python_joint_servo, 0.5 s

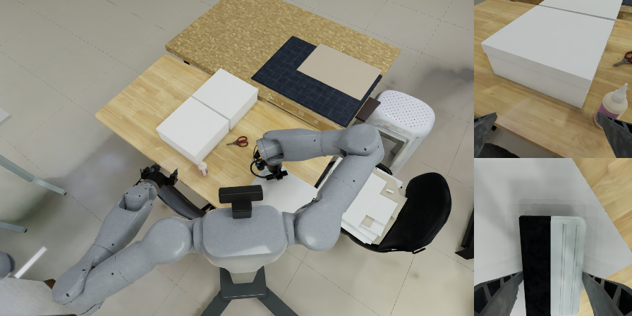R joints 18 -48 -40 -116 27 53 52, 331 -171 136, 4 -17 -98, 98 21 0, 48. L joints 161 -28 -131 -132 -64 18 5, 358 297 178, 78 -23 -58, -28 -96 1, 83. Camera -182 18 1267, 47 -2 -89, -7 -100 -2
right.servo_j([0.318, -0.836, -0.689, -2.021, 0.471, 0.928, 0.912])
right.gripper.move(0.048)
left.servo_j([2.810, -0.490, -2.281, -2.300, -1.120, 0.313, 0.092])
left.gripper.move(0.083)

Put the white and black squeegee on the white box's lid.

right.servo_j([0.291, -0.876, -0.729, -2.029, 0.555, 0.941, 0.788])
right.gripper.move(0.070)
